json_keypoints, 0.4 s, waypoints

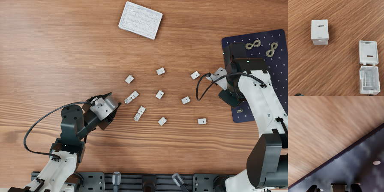R 297 -291 19, -28 -32 -90, 76 -65 -1, 24. L 277 126 41, 57 -59 -57, -71 -70 1, 34. Camera 294 17 894, 0 1 -100, 2 -100 -1
{"right": {"points": [330.7, -252.5, 127.2, 279.9, -276.4, 18.9, 313.4, -305.4, 18.6]}, "left": {"points": [208.8, 196.2, 110.1, 257.9, 106.8, 41.5, 296.2, 144.3, 40.9]}}

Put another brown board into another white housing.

{"right": {"points": [330.7, -252.5, 126.9, 286.7, -282.5, 18.5, 306.3, -299.4, 18.4]}, "left": {"points": [208.9, 196.2, 110.2, 258.2, 106.9, 41.6, 296.2, 144.2, 41.1]}}
